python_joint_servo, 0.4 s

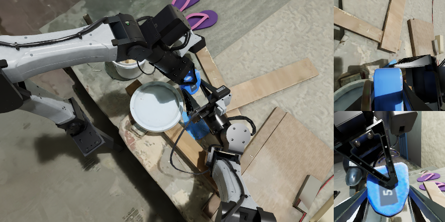R joints 40 129 69 67 -45 13, 351 133 168, 9 99 9, 99 -8 -14, 58. L joints -13 85 69 -39 21 -28, 356 160 182, 43 -47 -77, 1 -85 53, 32. Camera 141 2 744, 18 21 -96, 78 -62 1
right.servo_j([0.691, 2.245, 1.206, 1.163, -0.787, 0.232])
right.gripper.move(0.058)
left.servo_j([-0.235, 1.485, 1.203, -0.682, 0.368, -0.492])
left.gripper.move(0.032)

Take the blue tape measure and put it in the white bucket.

right.gripper.move(0.024)
left.gripper.move(0.000)
